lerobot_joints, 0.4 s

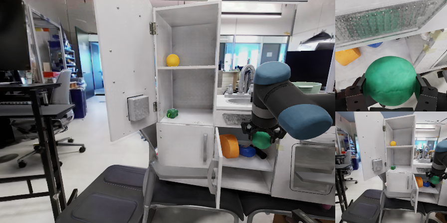R joints -193 -49 114 -184 -108 29, 639 -86 160, 37 -41 -83, -73 -69 1, 53. Camera 212 401 415, 92 -29 -25, -30 -95 -3
{"j1.pos": -192.7, "j2.pos": -48.9, "j3.pos": 114.4, "j4.pos": -184.1, "j5.pos": -108.3, "j6.pos": 28.9, "grip.pos": 63}

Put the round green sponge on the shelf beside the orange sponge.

{"j1.pos": -193.9, "j2.pos": -38.9, "j3.pos": 112.1, "j4.pos": -191.9, "j5.pos": -108.1, "j6.pos": 29.5, "grip.pos": 16}
